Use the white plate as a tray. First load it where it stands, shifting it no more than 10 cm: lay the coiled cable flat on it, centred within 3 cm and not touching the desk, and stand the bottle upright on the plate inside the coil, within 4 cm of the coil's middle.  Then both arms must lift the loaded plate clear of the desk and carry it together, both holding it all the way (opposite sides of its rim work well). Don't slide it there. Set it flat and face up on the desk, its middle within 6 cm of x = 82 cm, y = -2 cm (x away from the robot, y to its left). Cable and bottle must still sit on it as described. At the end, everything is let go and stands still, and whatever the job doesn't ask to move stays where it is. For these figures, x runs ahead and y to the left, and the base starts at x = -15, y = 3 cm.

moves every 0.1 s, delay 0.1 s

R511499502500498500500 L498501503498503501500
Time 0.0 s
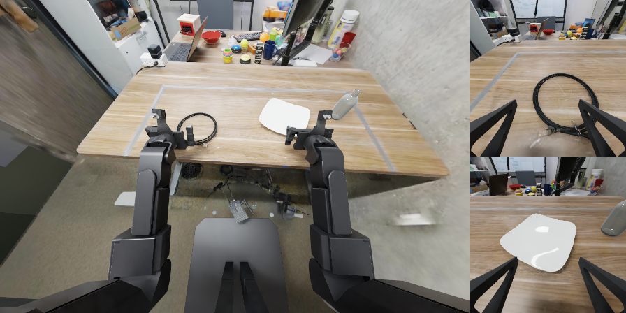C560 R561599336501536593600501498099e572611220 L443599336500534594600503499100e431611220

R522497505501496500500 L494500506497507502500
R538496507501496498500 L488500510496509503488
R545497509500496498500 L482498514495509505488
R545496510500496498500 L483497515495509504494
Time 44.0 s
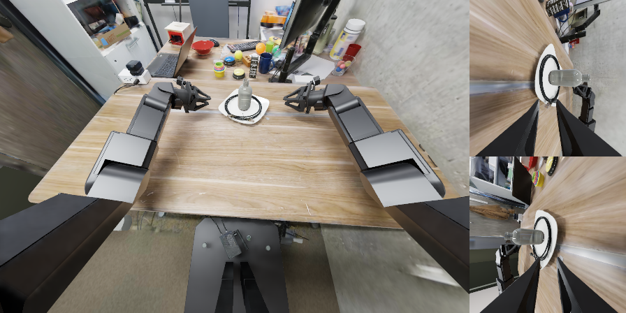C561 R554599373425545548552585502026e606578274 L472599373579544542548412501027e416586278

hold
hold
hold
hold
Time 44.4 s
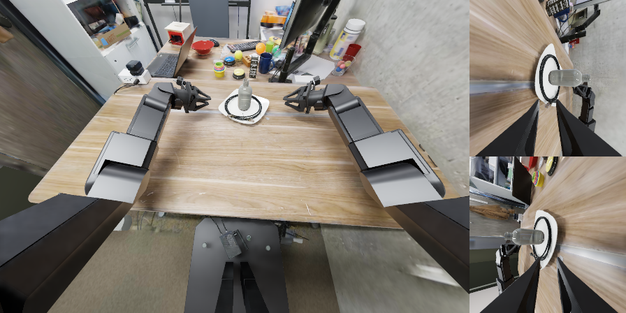C561 R554599373425545548552585502026e606578274 L472599373579544542548412501027e416586278

hold
hold
hold
hold
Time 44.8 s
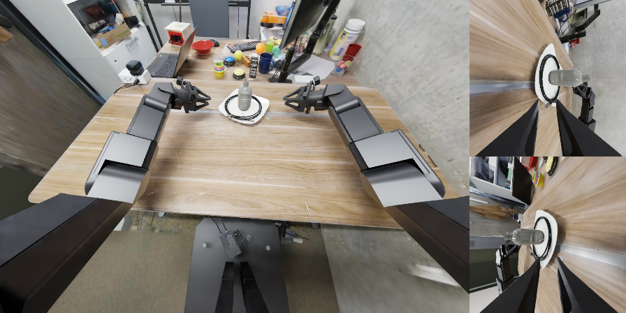C561 R554599373425545548552585502026e606578274 L472599373579544542548412501027e416586278

hold
hold
hold
hold
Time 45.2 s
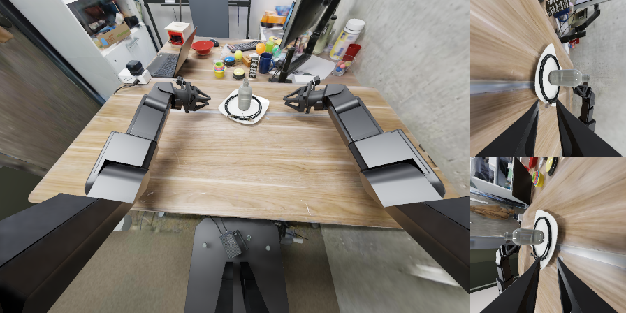C561 R554599373425545548552585502026e606578274 L472599373579544542548412501027e416586278

done
